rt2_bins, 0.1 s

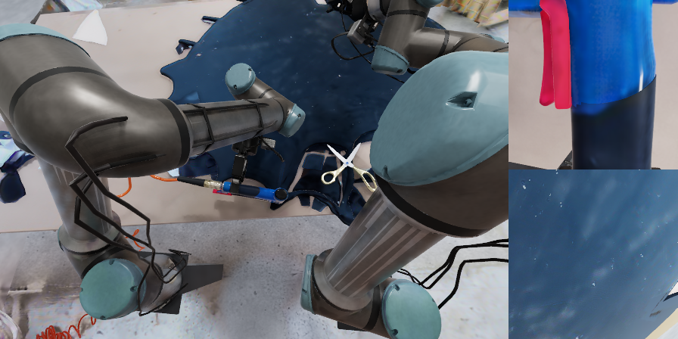R 781 -217 284, 69 31 -65, 14 83 54, 88. L 260 76 133, -96 15 -24, -25 -5 97, 48. Camera 70 -23 741, 39 7 -92, 7 -100 -5

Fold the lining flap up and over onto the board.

0 128 128 128 128 128 128 0 128 128 127 128 128 128 232
